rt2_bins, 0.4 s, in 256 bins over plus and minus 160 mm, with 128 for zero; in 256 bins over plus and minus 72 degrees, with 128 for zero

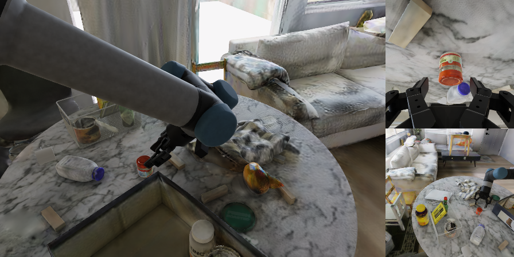R 537 -88 72, -33 60 -73, -88 -48 1, 64. Camera 143 -511 572, 66 47 -58, 58 -82 0

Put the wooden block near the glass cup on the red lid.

0 160 120 133 94 112 92 63
